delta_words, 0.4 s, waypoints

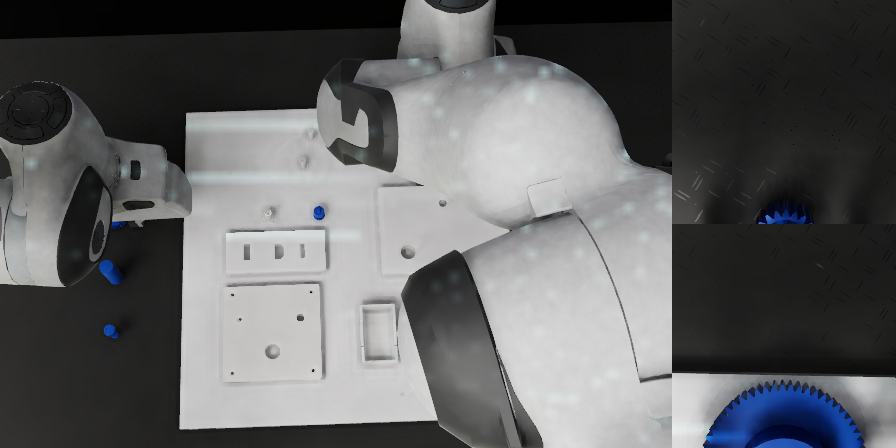R 108 974 466, 0 100 0, 100 0 6, 52. L -262 988 346, 1 100 0, 100 -1 6, 39. Camera 1006, 0 95 33, 100 0 0

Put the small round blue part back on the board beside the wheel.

R right 0 tipaway 0 close 1 L right 1 down 2 away 1 tipleft 1 open 1
